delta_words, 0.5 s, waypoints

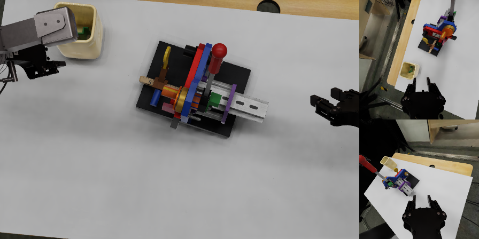R 250 916 228, -50 70 51, 86 35 37, 39. L -212 905 306, 43 87 24, 20 17 -96, 35. Camera 1087, 0 98 20, 100 0 0

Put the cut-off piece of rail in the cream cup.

R right 0 tipaway 0 open 1 L left 5 down 5 near 16 tipnear 7 ccw 17 tipright 11 open 1
